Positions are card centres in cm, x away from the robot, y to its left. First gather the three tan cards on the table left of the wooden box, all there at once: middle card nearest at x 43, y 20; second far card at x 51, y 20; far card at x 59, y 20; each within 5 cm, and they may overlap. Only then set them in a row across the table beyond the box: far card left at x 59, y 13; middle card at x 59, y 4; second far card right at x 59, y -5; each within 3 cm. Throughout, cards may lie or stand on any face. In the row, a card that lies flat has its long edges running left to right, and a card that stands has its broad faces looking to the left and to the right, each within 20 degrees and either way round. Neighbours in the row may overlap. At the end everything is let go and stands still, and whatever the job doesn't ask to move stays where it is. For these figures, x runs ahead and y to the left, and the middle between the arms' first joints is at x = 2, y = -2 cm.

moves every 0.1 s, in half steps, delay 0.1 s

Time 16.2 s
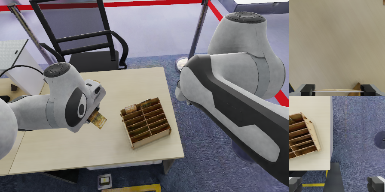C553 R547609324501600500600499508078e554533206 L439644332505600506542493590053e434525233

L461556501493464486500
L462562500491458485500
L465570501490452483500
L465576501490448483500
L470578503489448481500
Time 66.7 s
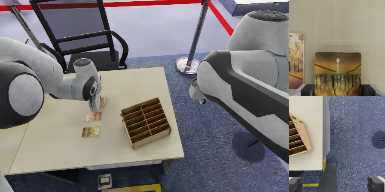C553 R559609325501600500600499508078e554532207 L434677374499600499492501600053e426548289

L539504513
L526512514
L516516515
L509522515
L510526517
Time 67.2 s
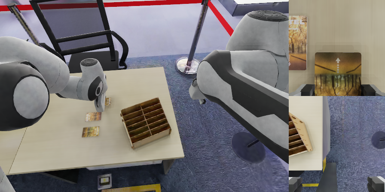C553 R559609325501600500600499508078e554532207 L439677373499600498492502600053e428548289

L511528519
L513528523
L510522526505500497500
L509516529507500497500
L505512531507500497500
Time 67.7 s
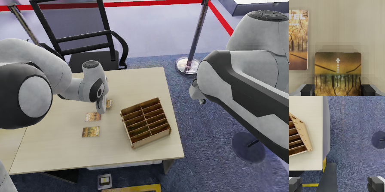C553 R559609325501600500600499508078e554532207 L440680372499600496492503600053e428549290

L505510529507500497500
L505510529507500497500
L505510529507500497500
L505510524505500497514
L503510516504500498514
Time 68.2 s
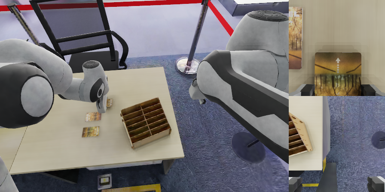C553 R559609325501600500600499508078e554532207 L440681374499600499492501600054e428550291

L502506508502500499510
hold
hold
L499496498
L499496498
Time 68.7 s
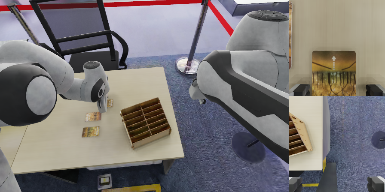C553 R559609325501600500600499508078e554532207 L441682376500600500492500600066e428551292

L499496498
L501496497
L499496498
L499496498
L499496498
L501496497
L501496497
L499496498
L501496497
L500498496
L500498496
L500500496
L500500496
L496476491
L493452486
L477452460497500499505
L461460435497500499505
L454476424497500499505
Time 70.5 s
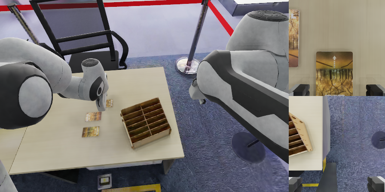C553 R559609325501600500600499508078e554532207 L440677375499600501492499600068e428548289

L451490419
L455496428
L462500438
L469500448
L477500460
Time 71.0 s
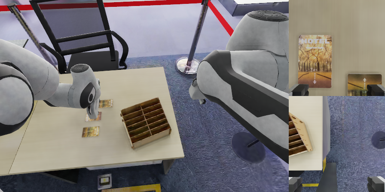C553 R559609325501600500600499508078e554532207 L432676363499600498492501600069e426542283

L481498469
L484498475
L485498478
L484500481
L485500483
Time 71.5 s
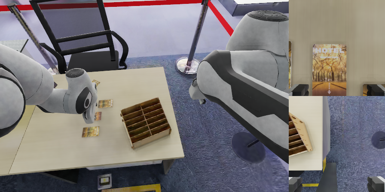C553 R559609325501600500600499508078e554532207 L429676357499600498492501600069e425540280

L485500483
L486498484
L490498489
L493498494
L495498498
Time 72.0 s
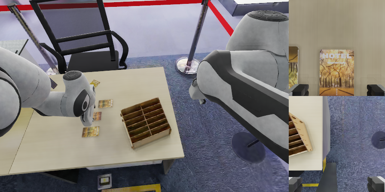C553 R559609325501600500600499508078e554532207 L427676354499600498492501600069e424539279

L496498502
L496498502
hold
hold
hold
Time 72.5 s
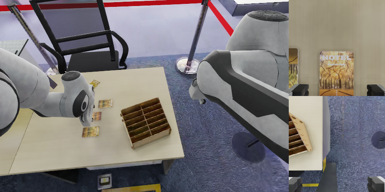C553 R559609325501600500600499508078e554532207 L426676354499600500492500600069e424539278

hold
hold
hold
hold
hold
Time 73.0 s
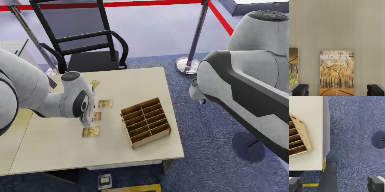C553 R559609325501600500600499508078e554532207 L427676354500600500492500600069e424539278

hold
L497514499
L497522499
L497530499
L498534501
L496538502
L495532504
L495532504
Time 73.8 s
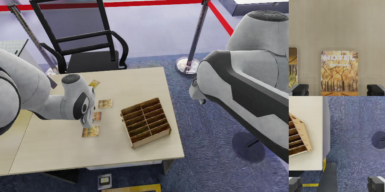C553 R559609325501600500600499508078e554532207 L427679353500600500492500600069e424540279

L494532507
L494530507
L495528509
L495524509
L496520511
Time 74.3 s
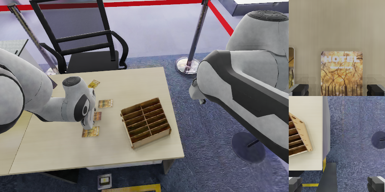C553 R559609325501600500600499508078e554532207 L427681352501600500492500600069e423541281

L496518511
L496516511
L496516511
L496516511
L496514511
L498510510
L502506508
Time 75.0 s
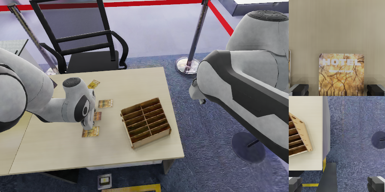C553 R559609325501600500600499508078e554532207 L426683353501600500491500600069e423542283

L503502505
hold
hold
hold
hold
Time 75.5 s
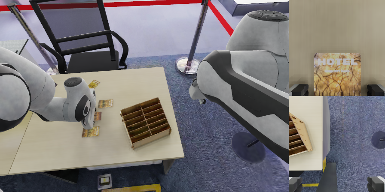C553 R559609325501600500600499508078e554532207 L426684354500600500493500600069e424543284

hold
L499502498
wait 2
L499502498500500500495
L499502498500500500495
L500502500500500500495
L500498496500500500493
L501496497500500500495
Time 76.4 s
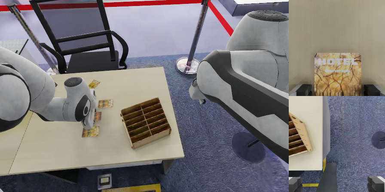C553 R559609325501600500600499508078e554532207 L426684354500600500493500600061e424543284

L501496497500500500493
L500498496500500500493
L500498496500500500495
L500498496500500500493
L500498496500500500495
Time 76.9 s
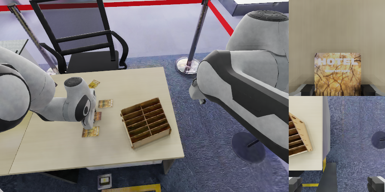C553 R559609325501600500600499508078e554532207 L426684354500600500493500600053e424543283

L500498496500500500495
L500498496500500500506
L500498496
L500498496
L500498496
L500498496
L500498496
L500498496
L500498496
L500498496
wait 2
L509468509
L517440518
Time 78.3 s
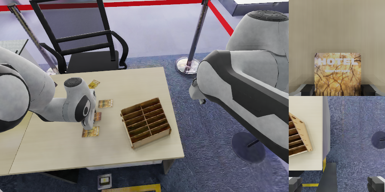C553 R559609325501600500600499508078e554532207 L426683353500600500493500600053e424542283

L538440539497500499500
L557448555
L570464569
L558482559495498498500
L560494562492498497500
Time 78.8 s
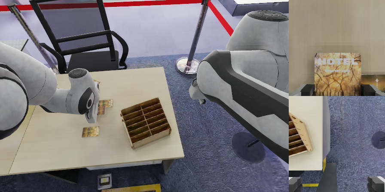C553 R559609325501600500600499508078e554532207 L435675360499600501494499600053e427541281

L562502566492498497500
L570506575492496497500
L559510565492496497500
L568510561492498497500
L574508560492498497500
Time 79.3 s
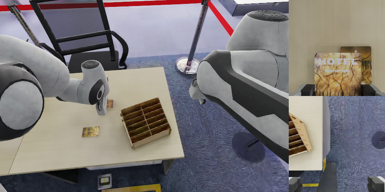C553 R559609325501600500600499508078e554532207 L444674368499600499494501600053e431543284

L586506561492498497500
L570506551492498497500
L577506546491498495500
L580506540491498495500
L591504539489496496500
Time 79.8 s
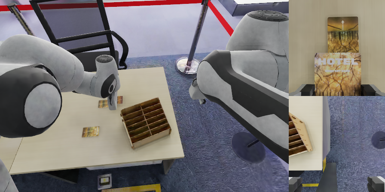C553 R559609325501600500600499508078e554532207 L458674374499600497494503600053e436548288

L575504533491496495500
L582504530491496495500
L587504526489496496500
L592504523489496496500
L581504522489498496500
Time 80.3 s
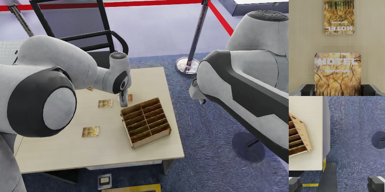C553 R559609325501600500600499508078e554532207 L473673377498600495493505600053e441551290

L572510522490498493500
L560516520489496494500
L552520522489496494500
L547520520489496496500
L537524518491496495500
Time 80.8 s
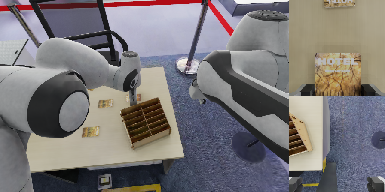C553 R559609325501600500600499508078e554532207 L483675378498600492494508599053e445555293

L527524516493496494500
L520524515493498494500
L516524515493498494500
L516522515495498494500
L516524515495498494500
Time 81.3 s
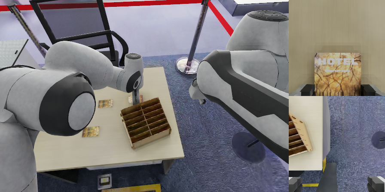C553 R559609325501600500600499508078e554532207 L485678378498600491493509599053e446558295

L516518515496498495500
L517514517497498495500
L517508517497498495500
L515506517497498495500
L515504517497498495500
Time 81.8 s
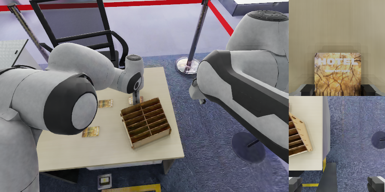C553 R559609325501600500600499508078e554532207 L485680378498599490493510599053e447559296

L514504516497498495500
L512504512497498495500
L508504507
L504502503
L500500500497502499514
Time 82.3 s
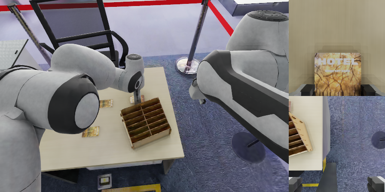C553 R559609325501600500600499508078e554532207 L487681380500599490491510599053e447561297

L499498498497502499514
L499496498497502499510
L499498498
L497498499
hold
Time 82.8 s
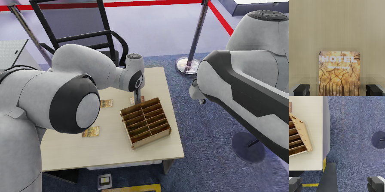C553 R559609325501600500600499508078e554532207 L487681380500599489493511599066e447561297

L497500499
hold
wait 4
L485472496
L470442497
L442444494503500501505
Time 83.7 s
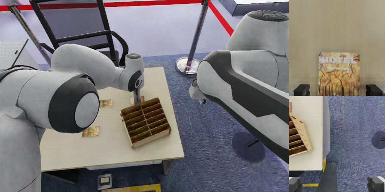C553 R559609325501600500600499508078e554532207 L486680380501599488493512599066e446561297

L418452490503500501505
L400472480503500501505
L414486476
L416492471
L418494470507500501500
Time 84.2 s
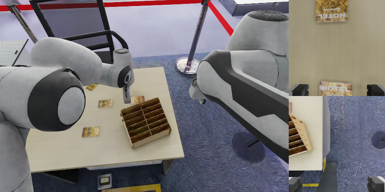C553 R559609325501600500600499508078e554532207 L472675381501599488493512599069e441556295

L411494471509500500500
L426492473509500500500
L425490462509500500500
L426490451509500500500
L423490439509500500500
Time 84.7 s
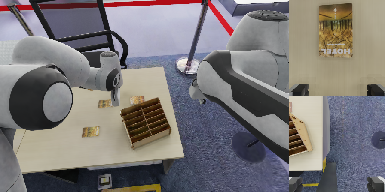C553 R559609325501600500600499508078e554532207 L457677377501599489493511599069e435552292

L436488444507500501500
L441486435509500500500
L445486424509500500500
L444488414509500500500
L453486423509500500500
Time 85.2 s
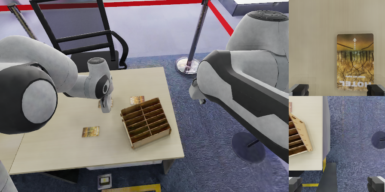C553 R559609325501600500600499508078e554532207 L446677367501599490493510599069e432546287

L456486419509500500500
L456484415512500501500
L453486405512500501500
L459486417509500500500
L458484416511500499500
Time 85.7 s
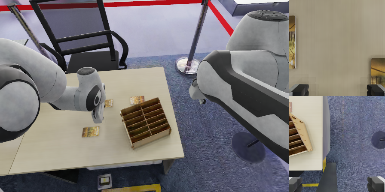C553 R559609325501600500600499508078e554532207 L439678355500600492493508599069e429541281

L457484418512500501500
L458484420512500501500
L463484425512500501500
L472484440512500501500
L477484451509500500500
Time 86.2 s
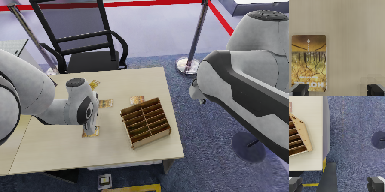C553 R559609325501600500600499508078e554532207 L432678342500600494493506600069e428537275

L481484458509500500500
L480486463509500500500
L482486466509500500500
L484488470509500500500
L486488471509500500500
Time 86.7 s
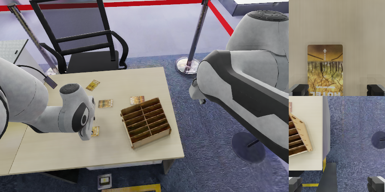C553 R559609325501600500600499508078e554532207 L429678336500600495493505600069e427535271

L487488473509500500500
L485488474509500500500
L488486479509500500500
L491486485509498500500
L492486488507498501500
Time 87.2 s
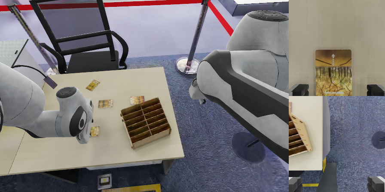C553 R559609325501600500600499508078e554532207 L427678333500600496494504600069e426534270

L496488491507500501500
L496488491507500501500
L496488491507500501500
L496490491507500501500
L499492494
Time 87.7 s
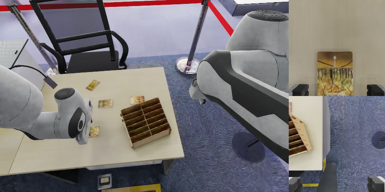C553 R559609325501600500600499508078e554532207 L426677332500600499493501600069e426533268

L503494496
L504498500
L504500503
L501502502
L501504502
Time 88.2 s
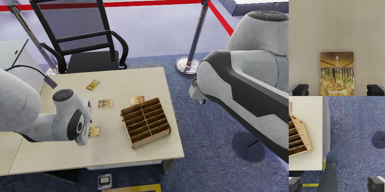C553 R559609325501600500600499508078e554532207 L427676331500600500494500600069e426533267

L499504503
L499504503
L501504502
L501504502
L501504502
L501504502
L501516502
L501526502
L501532502
L501534502498498501500
L499530503
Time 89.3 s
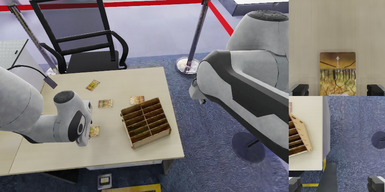C553 R559609325501600500600499508078e554532207 L427679331500600500494500600069e426534269

L501522506
L500520509
L501520511
L501520511
L500518509
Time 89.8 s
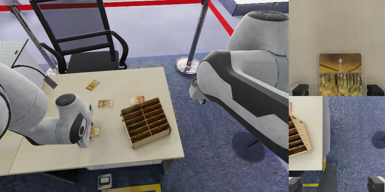C553 R559609325501600500600499508078e554532207 L427682331500600500493500600069e426535272

L502514508
L502510508
L502506510
L502504510
L501504511
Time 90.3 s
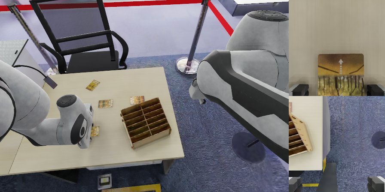C553 R559609325501600500600499508078e554532207 L427683331500600500493500600069e427536274

L501504506
L500504504
hold
hold
hold
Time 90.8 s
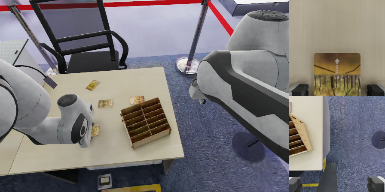C553 R559609325501600500600499508078e554532207 L427684332500600500493500600069e427537275

L500502500499500498495
L500502500499500498495
L500502500499500498495
L500502500500500500493
L499502498500500500493
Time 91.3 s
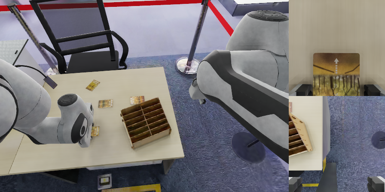C553 R559609325501600500600499508078e554532207 L427684332500600500493500600060e427537275

L500502500500500500493
L499502498500500500493
L499502498500500500495
L499502498500500500495
L499502498500500500506
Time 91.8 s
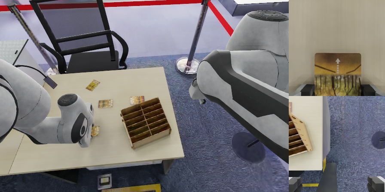C553 R559609325501600500600499508078e554532207 L427684332500600500493500600053e427537275

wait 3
L503474507
L509448515
L523446540
L538446562
L548452575
L556464582
L555474585
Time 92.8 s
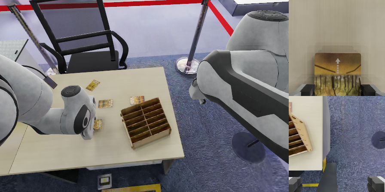C553 R559609325501600500600499508078e554532207 L431679341500600501493499600053e428537274

L553484586
L551490586
L552492588
L553492590
L558490590
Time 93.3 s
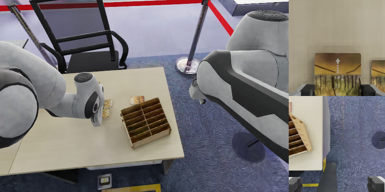C553 R559609325501600500600499508078e554532207 L439677356500600502493498600053e431541280

L561488588
L562486586
L571484577
L576482568
L575482557
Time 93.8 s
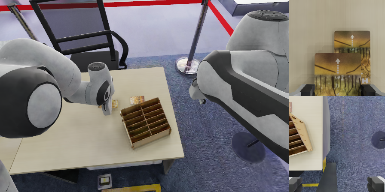C553 R559609325501600500600499508078e554532207 L451678372500600501493499600053e436547288

L560482543
L550490527
L541494516
L537496509
L530492508
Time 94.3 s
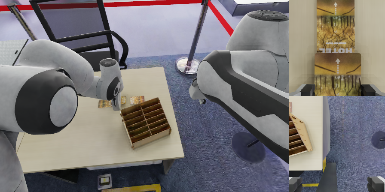C553 R559609325501600500600499508078e554532207 L460680377500600501493499600053e440552291

L520492506
L514492507
L509494505
L507496506
L510496507
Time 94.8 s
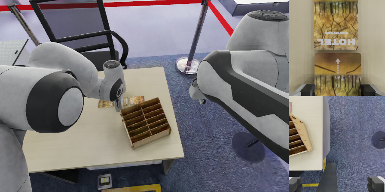C553 R559609325501600500600499508078e554532207 L462683377500600500493500600053e441554293

L510496507
L510494507
L510494507
L510494507
L510494507
L509494505
L509494505
L509494505
L506494504
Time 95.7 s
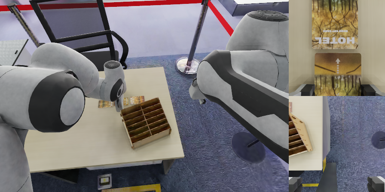C553 R559609325501600500600499508078e554532207 L463684378500600500493500600053e441555294

L503494501500500500514
L500494500498500501514
L497494499498500501510
L496494497
L496494497
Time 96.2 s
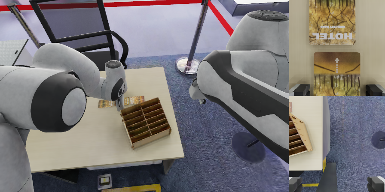C553 R559609325501600500600499508078e554532207 L464684378500600500493500600066e442555294

L496494497
L496494497
L497494499
L497494499
L497494499
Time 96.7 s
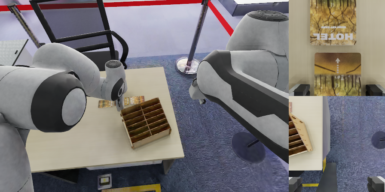C553 R559609325501600500600499508078e554532207 L464684378500600499493501600066e442555294

L497494499
L499494498
L499494498
L501496497
L501496497
L500498496
L500500496
